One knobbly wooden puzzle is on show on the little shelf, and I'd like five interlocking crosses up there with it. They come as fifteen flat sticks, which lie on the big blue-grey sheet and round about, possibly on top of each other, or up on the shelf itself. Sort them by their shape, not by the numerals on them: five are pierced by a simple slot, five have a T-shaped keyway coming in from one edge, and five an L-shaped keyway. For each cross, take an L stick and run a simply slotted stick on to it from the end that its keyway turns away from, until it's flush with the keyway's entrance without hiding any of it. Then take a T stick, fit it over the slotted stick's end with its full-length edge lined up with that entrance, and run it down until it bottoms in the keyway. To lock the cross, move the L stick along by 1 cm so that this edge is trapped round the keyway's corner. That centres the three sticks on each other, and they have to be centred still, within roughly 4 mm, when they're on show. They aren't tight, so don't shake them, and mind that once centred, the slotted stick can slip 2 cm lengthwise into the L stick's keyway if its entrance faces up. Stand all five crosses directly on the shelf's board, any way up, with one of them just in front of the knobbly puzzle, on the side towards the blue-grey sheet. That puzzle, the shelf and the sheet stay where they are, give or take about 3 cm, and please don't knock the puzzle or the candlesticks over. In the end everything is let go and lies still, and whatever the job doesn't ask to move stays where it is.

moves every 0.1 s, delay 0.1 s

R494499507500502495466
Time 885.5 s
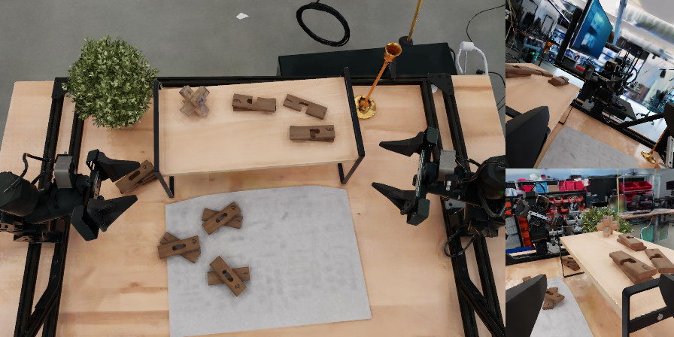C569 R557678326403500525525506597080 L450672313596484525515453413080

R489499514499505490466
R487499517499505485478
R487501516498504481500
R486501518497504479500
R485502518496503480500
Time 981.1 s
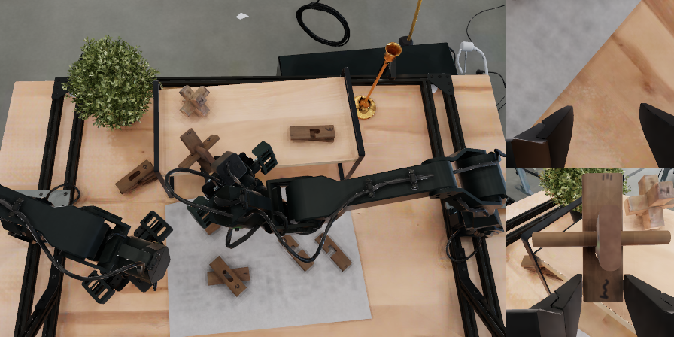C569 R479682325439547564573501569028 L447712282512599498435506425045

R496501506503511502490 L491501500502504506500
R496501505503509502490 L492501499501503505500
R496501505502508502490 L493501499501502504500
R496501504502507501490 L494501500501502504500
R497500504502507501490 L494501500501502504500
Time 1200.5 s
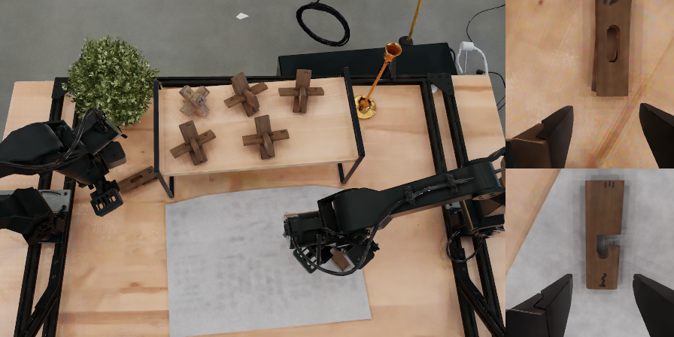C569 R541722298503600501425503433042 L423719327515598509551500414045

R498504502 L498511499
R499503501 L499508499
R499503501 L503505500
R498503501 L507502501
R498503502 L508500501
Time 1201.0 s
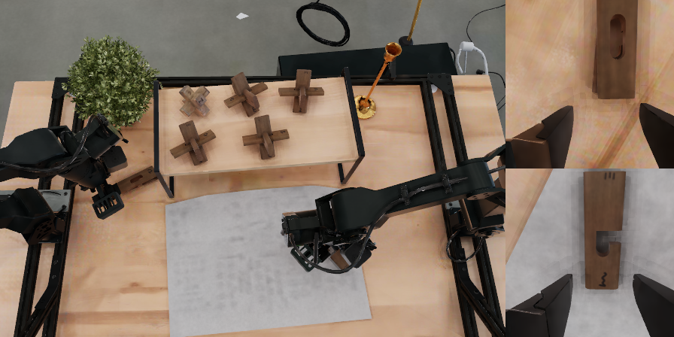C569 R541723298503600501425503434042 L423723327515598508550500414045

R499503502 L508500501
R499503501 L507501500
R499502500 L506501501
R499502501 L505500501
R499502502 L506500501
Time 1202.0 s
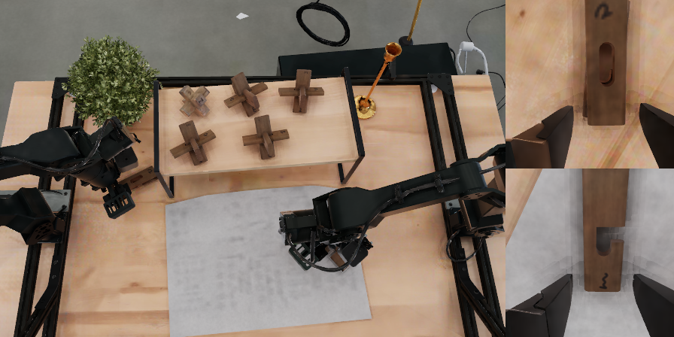C569 R540726299503600501425503434042 L427725327515598509550500414045

R500505500 L500504500
R500506500 L500504500
R500506500 L501504500
R500504500 L500503500
R500502500500501500460 L500501500499500499460
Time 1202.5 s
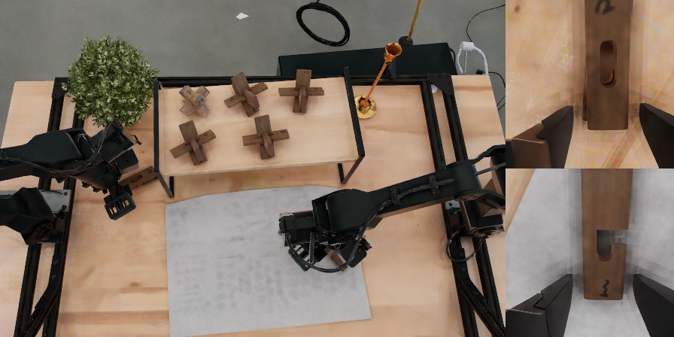C569 R540729299503600501425503434042 L427727327515598509550500414045

R500500500500501500460 L500500500499500499460
R500500500500500500471 L500500500500500500468
R500500500500500500473 L501500499500501500473
R500500500500500500473 L500500500500500500473
R500500500500500500473 L500500500500500500473
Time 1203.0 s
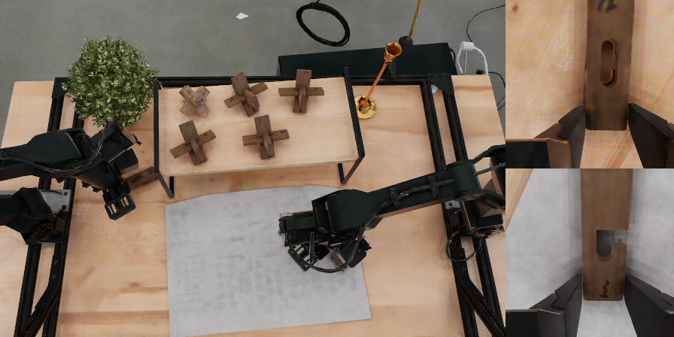C569 R540729299503600501425502434028 L427727327516598508550499414028

hold
hold
hold
hold
R500492500 L499494500
R500484500 L497488500
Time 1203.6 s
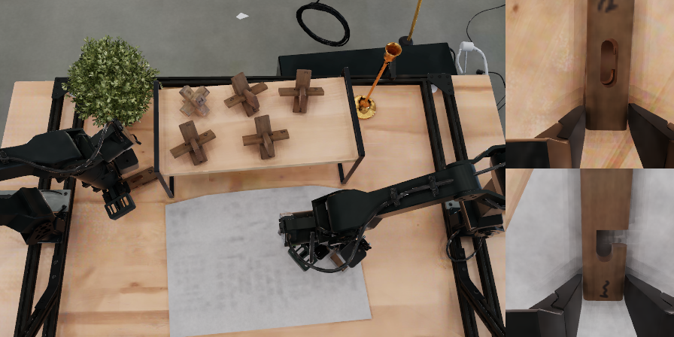C569 R540728299502600501425502434028 L427727327516598508550499414028

R499484500 L492489500
R499488500500501500490 L488494499
R499490499 L486497499
R500489499500501500490 L485498499
R500493499 L491499500
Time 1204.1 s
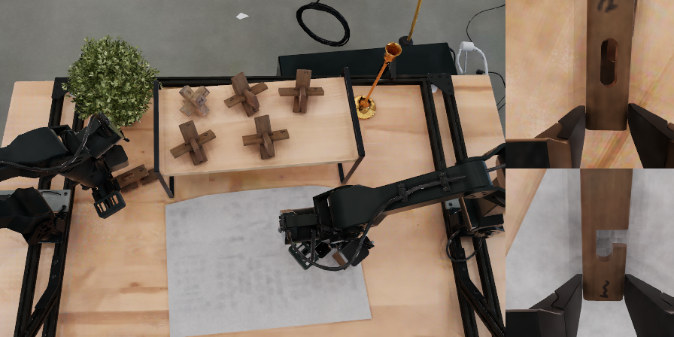C569 R540722299503600501424503435028 L422723327516598508551499414028

R500489499499505500490 L499490491502507499490
R500483499499509501490 L504481483504514498490
R499482499500511501490 L507480483506517497490
R500486500500511501490 L507484484507517496490
R499487500500511501490 L511486486509517493490
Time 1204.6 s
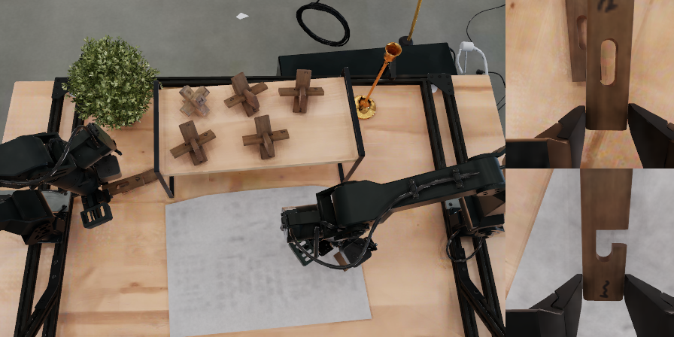C569 R540716298503600500417502444028 L423717321520597510534503406028

R500488499500511501490 L511487486508516493490
R500490499500509501490 L511490488507514494490
R500492500500508501490 L510492490505511494490
R499492500500507501490 L510492491505510494490
R499495500500504500490 L507495494503507496490
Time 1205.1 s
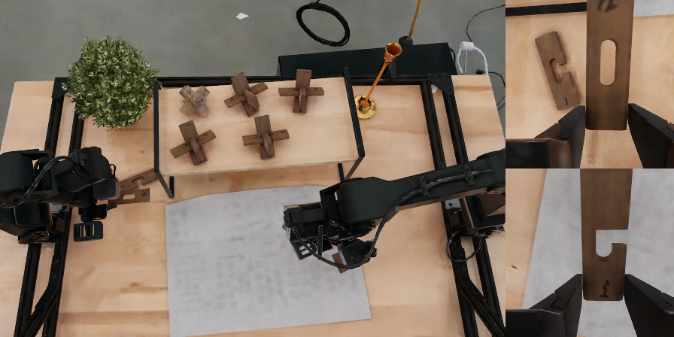C569 R540711298501600500409501458028 L428712315534593516510513401028

R500495500500504500490 L507496494502506496490
R500495500500505501490 L509495493503507495490
R500494500500506501490 L511494491504509495490
R499495500500506500490 L510494492503508495490
R499495500499505500490 L510495493502506495490
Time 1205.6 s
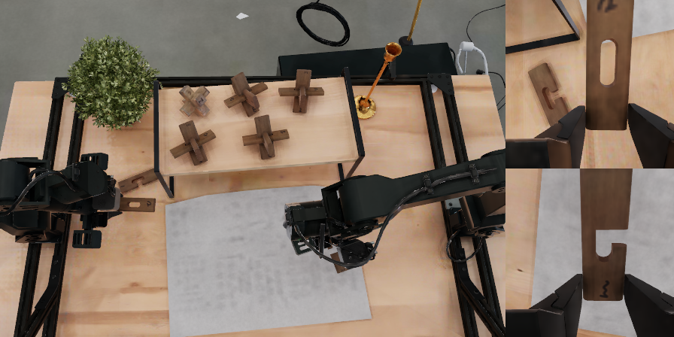C569 R540709298501600500406501467028 L433709312543589516499518402028

R499496500499504501490 L511495493502505494490
R500496500500504501490 L512495491502505494490
R500496500500504500490 L512495492502505494490
R499496500500504500490 L511495492501505495490
R499495500500505501490 L511496493499501495490
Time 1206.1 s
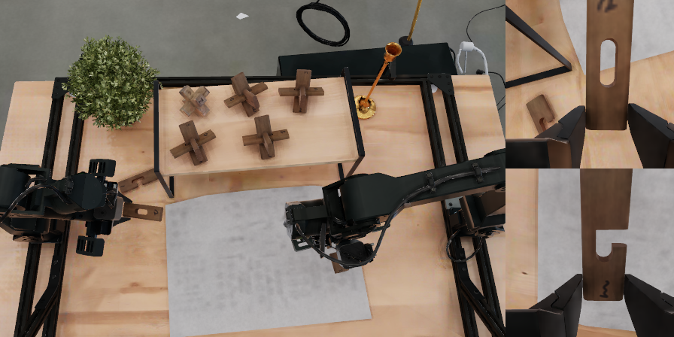C569 R540707298500600500404500474028 L439707308553584514492522403028

R499496499500505501490 L512496492497499494490
R499496500500505500490 L512496492497497493490
R499496500500504500490 L512496492497497493490
R500496500500504500490 L511496493497498494490
R500496500500505500490 L511496493495496494490
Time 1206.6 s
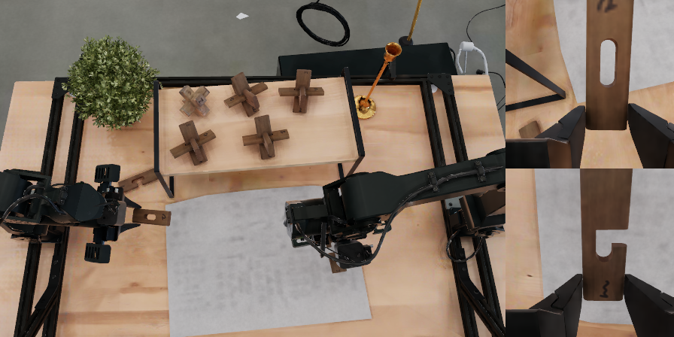C569 R540705298500600500402500481028 L445704304563577513496519402028

R499496500499506501490 L512496493494495494490
R499495501499506501490 L513496493493494494490
R499496500500505501490 L511497494494495495490
R499496500500505500490 L512497493494495494490
R500495500500506500490 L512497493493495494490
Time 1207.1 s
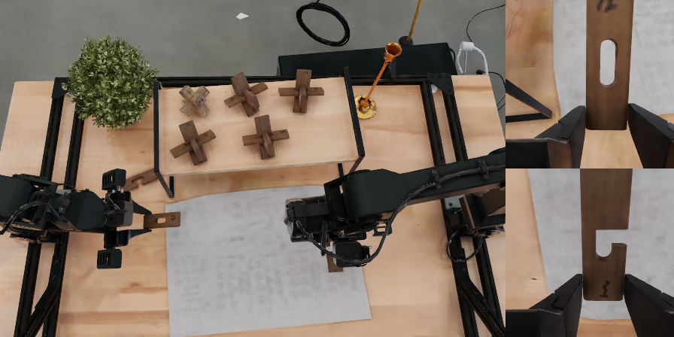C569 R539703298499600500400499490028 L451703301569572511506510401028

R500495501500506501490 L513496493493495494490
R500497500500505500490 L511497495494495495490
R499496500500505501490 L511498494494495495490
R499496500499506501490 L512497494493495494490
R499496500499506501490 L513498493492495494490
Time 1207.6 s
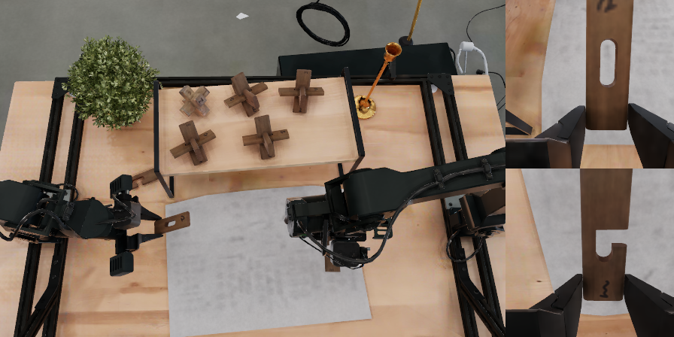C569 R539702298499600500400499500028 L457702298575566510515498401028

R499496500500505500490 L510498495494495495490
R499496500500505500490 L510497495493495495490
R499496500500506501490 L512498494492495495490
R499497500500506501490 L514497493492495494490
R499497500500505500490 L510498495494496496490
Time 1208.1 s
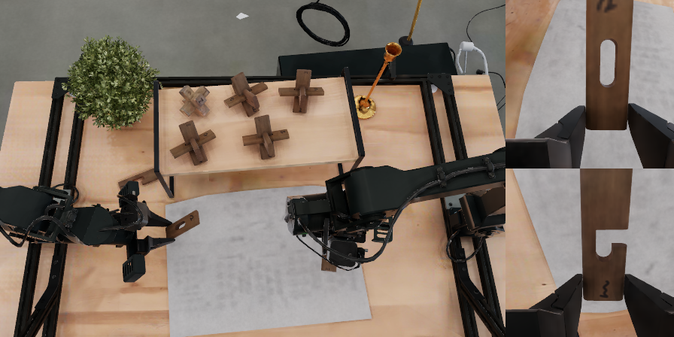C569 R539700298498600500401498510028 L463700296580559509523484404028

R499496500499505500490 L510497496493496496490
R499496501499506501490 L512497494492495495490
R499496501500507501490 L514497493491494494490
R499497500500505500490 L509498496493496496490
R499497500500505500490 L509498496493496496490
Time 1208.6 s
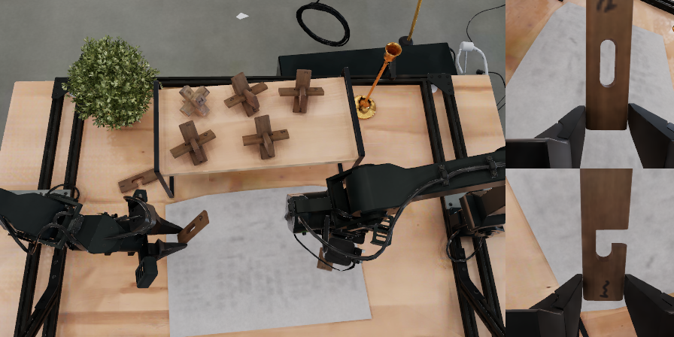C569 R538698298498600499402498520028 L469699293584553509529470409028

R499496500499505501490 L511498495492496495490
R498496500499506501490 L514497494491495494490
R499497500500505501490 L510498496494496496490
R499497500500505500490 L509498496493496496490
R499497500500506500490 L512497495491496495490
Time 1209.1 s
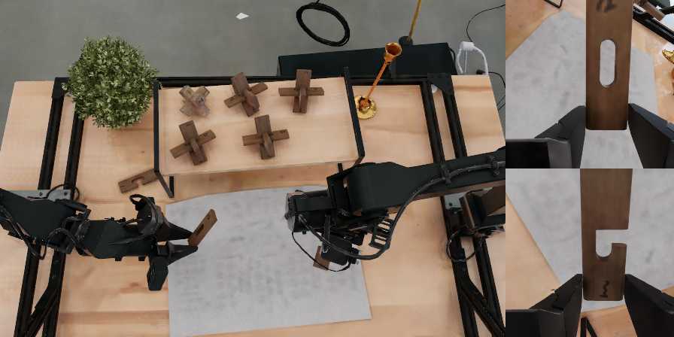C569 R538697298497600499404497528028 L474698291588547509532457416028

R498496500499507501490 L514496494490495494490
R499497501499505501490 L509498496493497496490
R499497501500505501490 L509498495493497496490
R498496500500506500490 L512498495492496495490
R498496500499507500490 L514496494490495494490
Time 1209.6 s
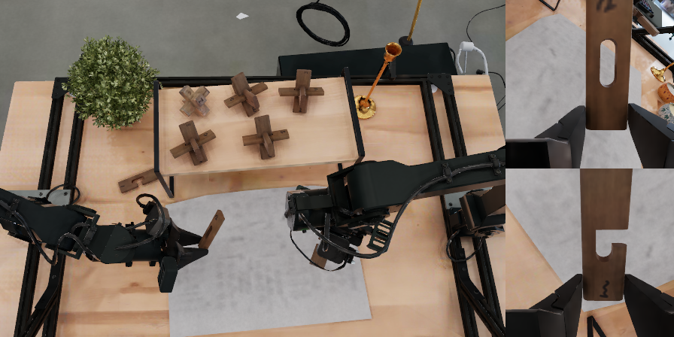C569 R538696298496600499407497537028 L480698289591541509533443424028

R499498500499504500490 L509497497493497496490
R499498501500505501490 L509497497493497496490
R499497500500506501490 L512498495491496495490
R498496500499507501490 L514497494489495494490
R498497500499504500490 L508498497493497496490
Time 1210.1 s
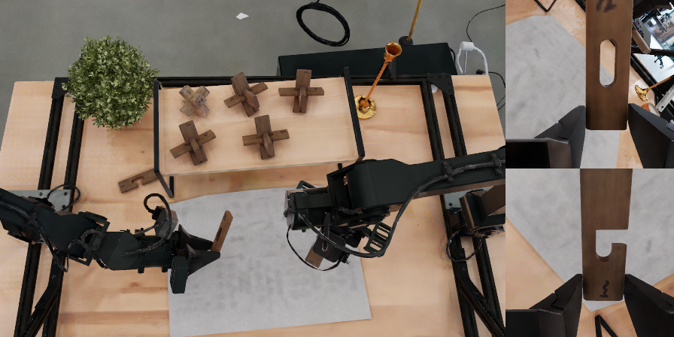C569 R537695298496600499412497547028 L485696287594534510532430437028

R499497500500504500490 L508498497493498496490
R499497500500506500490 L512497496491497495490
R498496500500508501490 L514496494489496494490
R498496500499508501490 L514496495489496494490
R498497501499507501490 L514497495489496494490
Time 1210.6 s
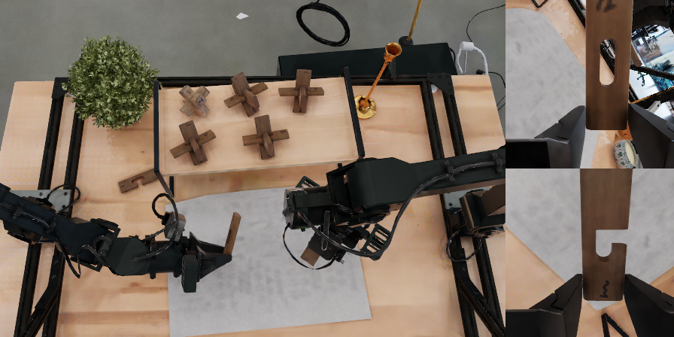C569 R536693298495600499417497556028 L491695285596527511529418450028

R498497500499507500490 L513497495489497494490
R498496500499507500490 L513497495488497493490
R498495500499508501490 L514496495487496493490
R498496500500507501490 L513497495489497494490
R498497500500507500490 L513497496489497495490
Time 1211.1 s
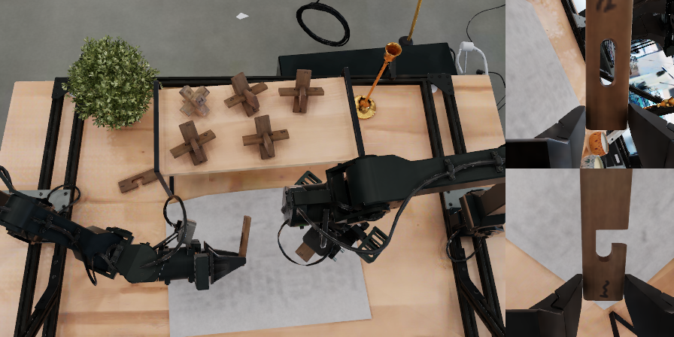C569 R536692299494600498425497566028 L498694283597518513521407469028

R498496500499507500490 L512498497489497495490
R498497500499507500490 L512497497489497494490
R498498501500505501490 L508498498493498496490
R498498500500503500490 L507497497495499497490
R499497500500503500490 L508498497494499498490
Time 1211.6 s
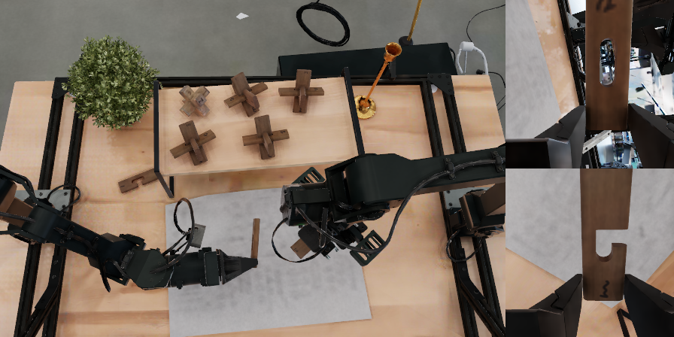C569 R535690298494600499432497574028 L503693282598512516514402484028

R498497500500504501490 L509499497494499498490
R498498501500504500490 L508498498494499497490
R498498500499503500490 L507498498495499497490
R499497500499502500490 L506498498495499498490
R499498500500502500490 L505499498496499499490
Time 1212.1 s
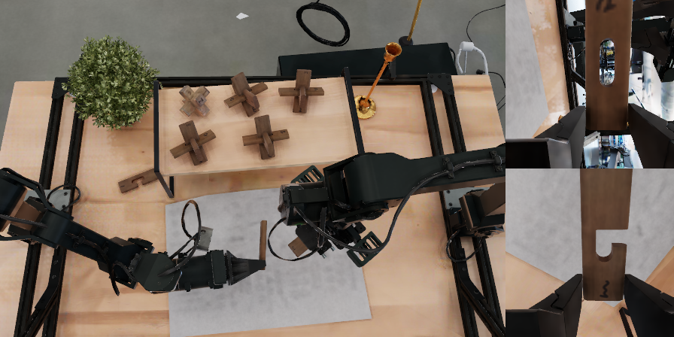C569 R534689299494600499436497577028 L507693281598509516510401494028

R499498500 L505498498
R499498500500502500490 L505499498499500499490
R498497500 L505499498499500499490
R498498500 L505499499498499499490
R499498500 L505498498
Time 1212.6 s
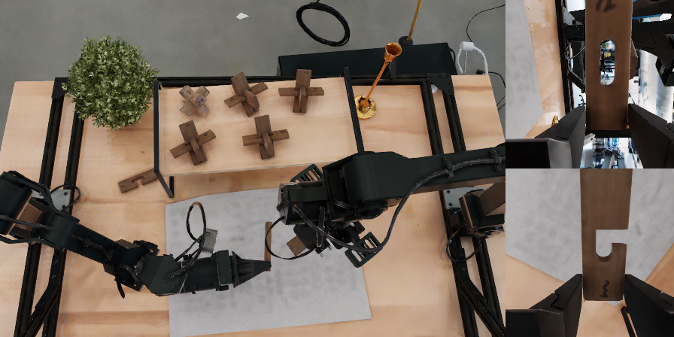C569 R534688298494600499438497579028 L509692280598508517508400497028

R499498500500501500490 L505499499
R499497500 L505499499498500499490
R498497500500502500490 L505498498
R498498500 L504499498
R499498499 L505498498499500499490
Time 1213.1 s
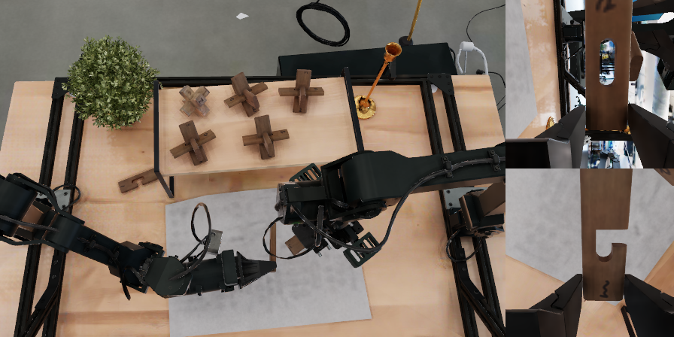C569 R533688298494600499440498580028 L512692280598507518507400500028

L503499499
hold
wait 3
R499502501
R498504501499501500490
R499505500
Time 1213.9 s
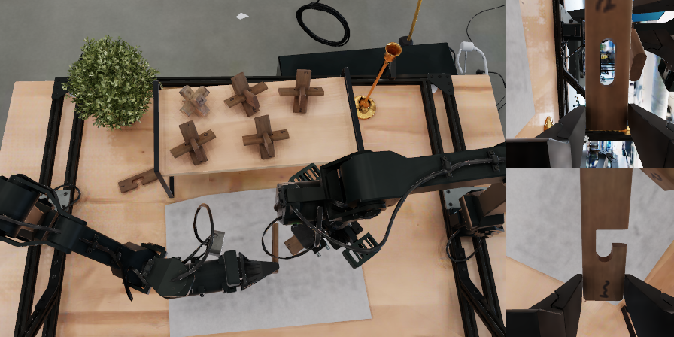C569 R533688298494600499440498580028 L513692280598506518506400501028

R499505500
R499505500
R499506500
R500506499499501500490
R499505499
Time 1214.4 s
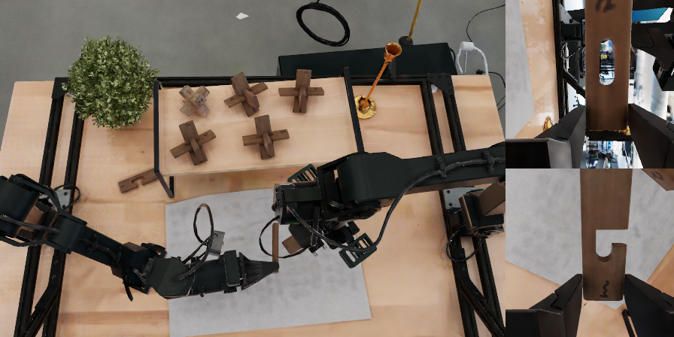C569 R532690298494600498441498581028 L513691280598506518506400501028

R499505500
R499505500
R500506500500501499490
R500506500
R499505500
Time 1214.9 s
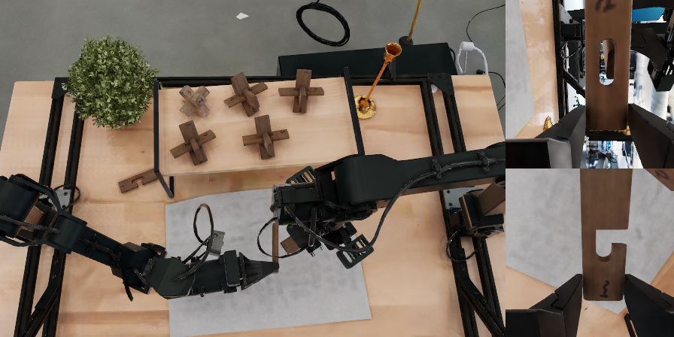C569 R532693298494600498442499581028 L513691280598506518506400501028

R498502500
R498501501
R498500500
R497500500
R497500501
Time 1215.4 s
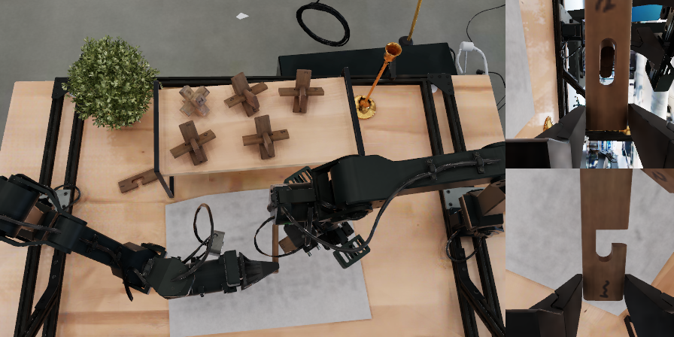C569 R531693299494600498443499582028 L513691280598506518506400501028

R497500502
R499500499499504500490
R501500496498508499490
R501500494499510500490
R501500495499510500490
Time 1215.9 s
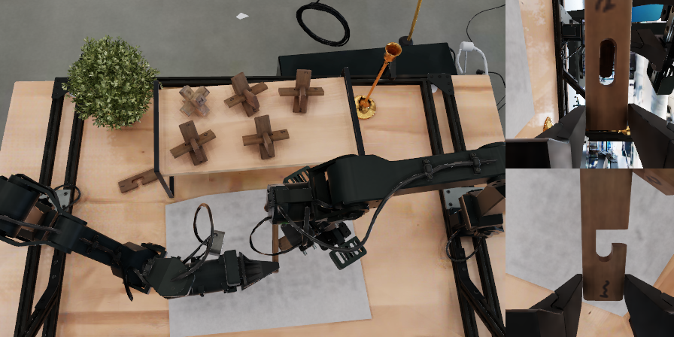C569 R530693298495600497448500585028 L513691280598506518506400501028

R501500497500506500490
R501500497500506500490
R501500496499507500490
R501500495499509500490
R501500495499510500490
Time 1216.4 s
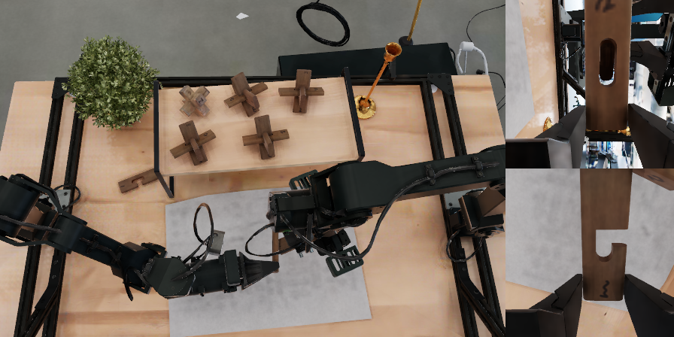C569 R531693296495600496460501592028 L513691280598506518506400501028

R500500497500507500490
R500500497500506500490
R500500496499507500490
R500500495499509500490
R500500496499509500490
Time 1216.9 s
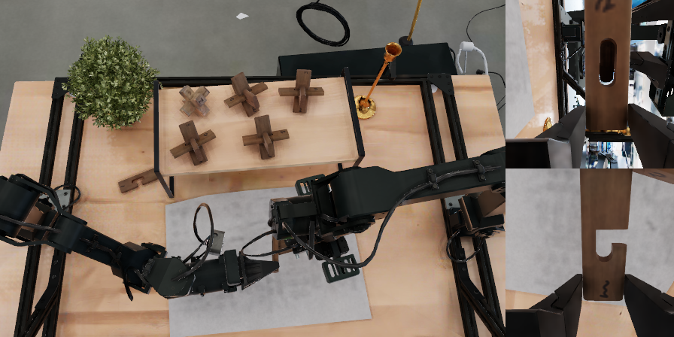C569 R531693293494600496472502596028 L513691280598506518506400501028

R500500496500507500490
R499500496500507500490
R499500496500508500490
R499499496499508500490
R499499496499508500490
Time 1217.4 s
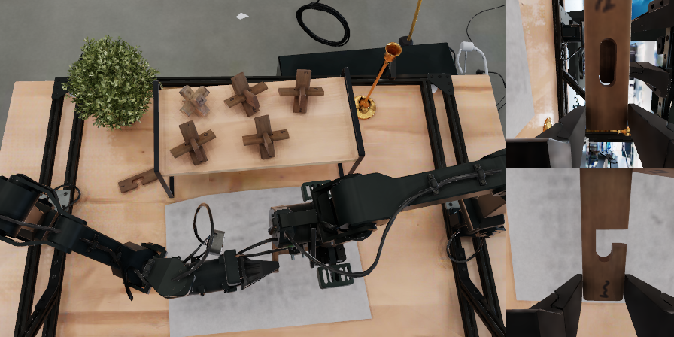C569 R531693291494600496485503599028 L513691280598506518506400501028

R498500496500508500490
R499500497500505500490
R498499498500504500490
R497499498500504500490
R496500497500504500490
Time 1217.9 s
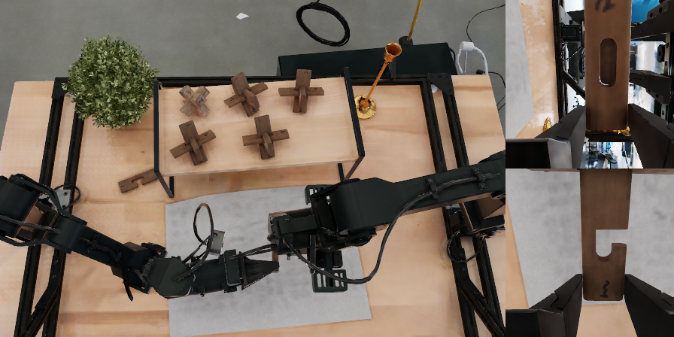C569 R530693289494600496495503600028 L513691280598506518506400501028

R496499497500504500490
R496500498
R495500499
R494500500
R495499500
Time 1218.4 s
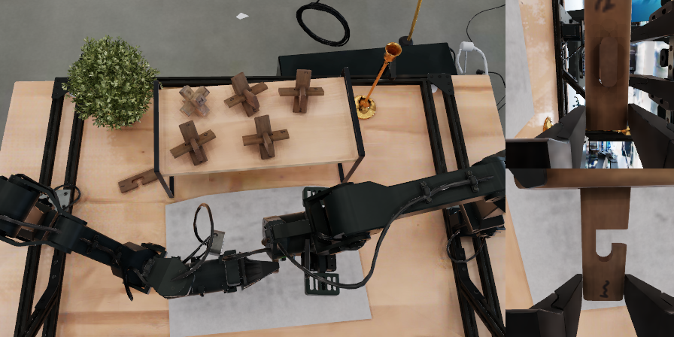C569 R528693288494600497500503600028 L513691280598506518506400501028

R497500500
R497500500
R496500500
R495499500
R496499500
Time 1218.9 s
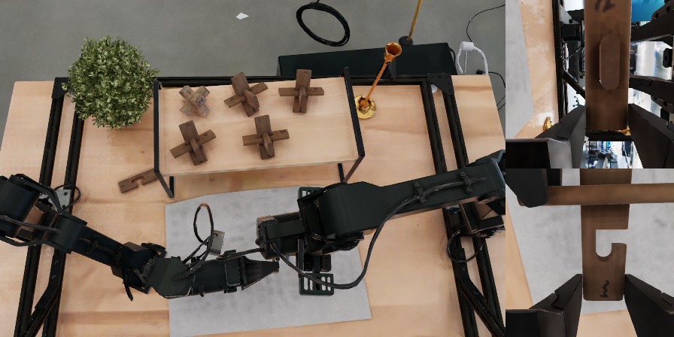C569 R526693288494600497500503600028 L513691280598506518506400501028

R495499500
R495499500
R495500500
R496500501
R496499500
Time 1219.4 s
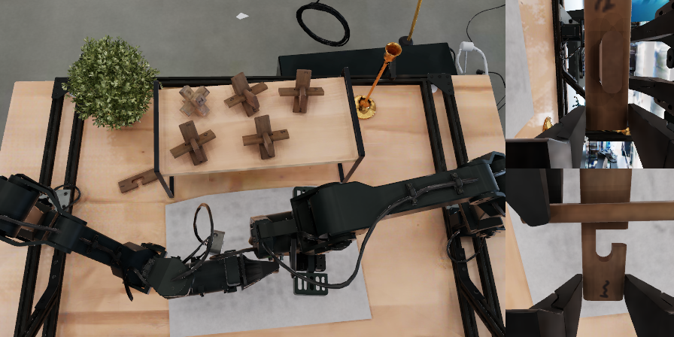C569 R524693288494600497500503600028 L513691280598506518506400501028

R496500500
R497499500
hold
hold
hold
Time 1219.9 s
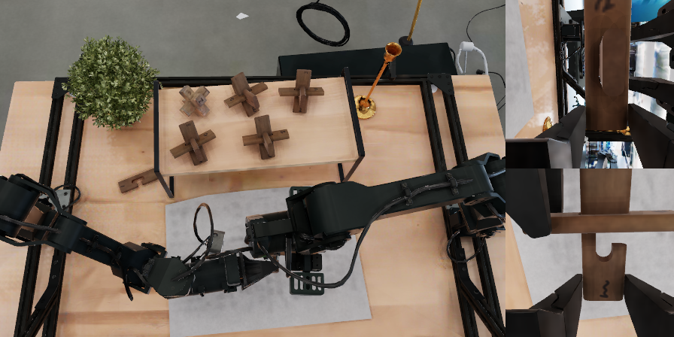C569 R522693288494600497500503600028 L513691280598506518506400501028

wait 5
L500501500500500500519
L501500500500500500519
L501500500500500500516
hold
hold
